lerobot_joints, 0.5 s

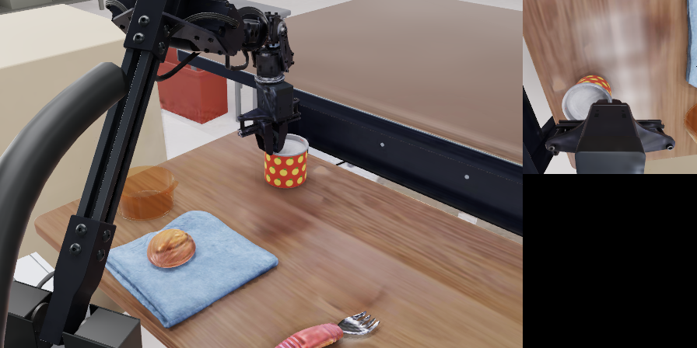R joints 22 38 -26 -4 73 123, 410 157 67, 2 -1 -100, -97 23 -2, 6. Camera -120 -294 418, 65 57 -50, 66 -75 0
{"j1.pos": 21.7, "j2.pos": 38.1, "j3.pos": -26.0, "j4.pos": -4.0, "j5.pos": 73.3, "j6.pos": 122.8, "grip.pos": 11}

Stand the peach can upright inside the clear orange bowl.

{"j1.pos": 26.1, "j2.pos": 27.6, "j3.pos": -18.8, "j4.pos": -4.9, "j5.pos": 76.9, "j6.pos": 125.1, "grip.pos": 0}
